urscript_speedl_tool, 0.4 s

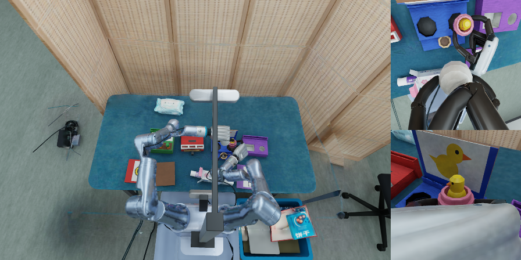R 235 1283 579, -43 41 80, 88 0 47, 49, tips -10 92 122, -25 130 144, -25 80 84, -39 82 69, -57 80 62. L 167 1145 538, 24 94 -26, 95 -28 -12, 49, tips 30 88 122, 57 127 143, 46 80 85, 53 84 62, 67 80 48. Camera 1366, 0 88 47, 100 0 0

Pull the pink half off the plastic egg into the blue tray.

speedl(in_tool([-0.027, 0.003, 0.013, -0.02, 0.01, 0.00]), a=5) # right
rq_move(161) # right
set_thumb([0.000, 0.000, 0.000]) # right
set_index([0.000, 0.000, 0.000]) # right
set_middle([0.000, 0.000, 0.000]) # right
set_ring([0.000, 0.000, 0.000]) # right
set_little([0.000, 0.000, 0.000]) # right
speedl(in_tool([0.000, 0.000, 0.000, 0.00, 0.00, 0.00]), a=5) # left
rq_move(160) # left
set_thumb([0.000, 0.000, 0.000]) # left
set_index([0.000, 0.000, 0.000]) # left
set_middle([0.000, 0.000, 0.000]) # left
set_ring([0.000, 0.000, 0.000]) # left
set_little([0.000, 0.000, 0.000]) # left
